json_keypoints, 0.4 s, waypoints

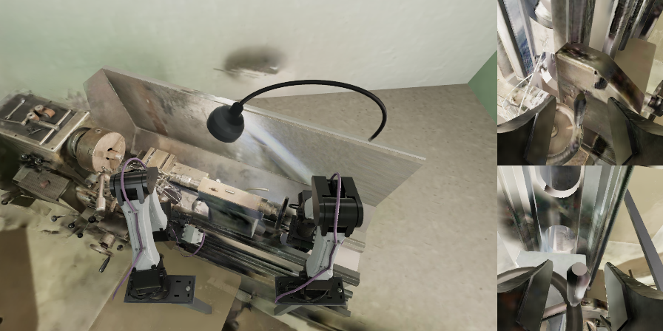R 210 -203 -121, -1 0 -100, -96 28 1, 56. L 272 261 -176, 42 -16 -89, -87 22 -45, 57. Camera -106 -45 925, 51 1 -86, 1 -100 0
{"right": {"points": [211.5, -202.3, -0.9, 246.7, -213.3, -121.3, 173.4, -192.1, -120.5]}, "left": {"points": [221.7, 280.8, -68.9, 239.1, 269.7, -193.2, 305.3, 252.6, -158.9]}}

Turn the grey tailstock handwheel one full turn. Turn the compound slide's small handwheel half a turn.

{"right": {"points": [210.8, -202.5, -1.6, 226.6, -208.2, -121.8, 192.0, -198.4, -121.4]}, "left": {"points": [223.4, 277.4, -66.8, 259.0, 262.2, -181.8, 289.9, 254.1, -165.6]}}
